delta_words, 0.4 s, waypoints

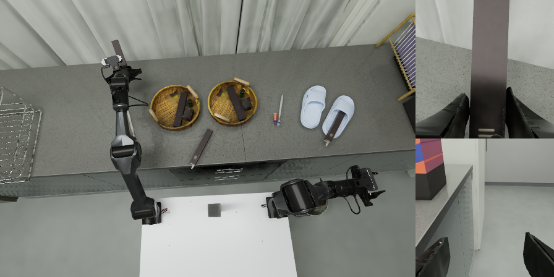R 626 896 127, 98 10 15, 15 -1 -99, 60. L -408 853 637, -23 59 77, 96 -1 29, 27. Camera 1017, -3 94 33, 100 3 0

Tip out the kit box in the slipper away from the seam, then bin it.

R right 0 tipaway 0 open 1 L right 160 up 54 near 37 tipaway 10 cw 19 close 2
